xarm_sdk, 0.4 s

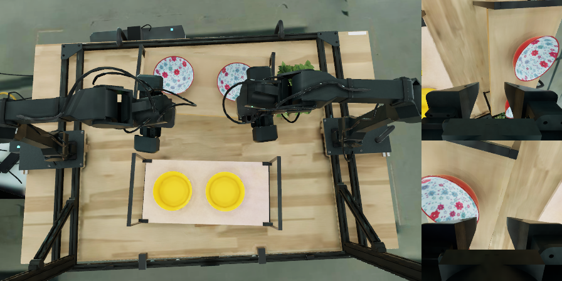R 60 -131 229, 21 36 -91, -97 -6 -24, 40. L 49 106 249, 28 -33 -90, 93 -13 33, 39. Camera -185 -20 1029, 19 0 -98, -5 -100 -1
right.set_servo_cartesian([60.0, -131.3, 228.9, -165.0, 19.7, -81.5])
right.set_gripper_position(428)
left.set_servo_cartesian([49.4, 105.6, 248.9, 159.7, 15.9, 76.4])
left.set_gripper_position(418)

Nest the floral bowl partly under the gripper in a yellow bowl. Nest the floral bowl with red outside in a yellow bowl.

right.set_servo_cartesian([69.6, -133.7, 229.6, -162.4, 19.1, -78.9])
right.set_gripper_position(429)
left.set_servo_cartesian([72.0, 103.2, 243.7, 159.0, 16.3, 76.3])
left.set_gripper_position(428)
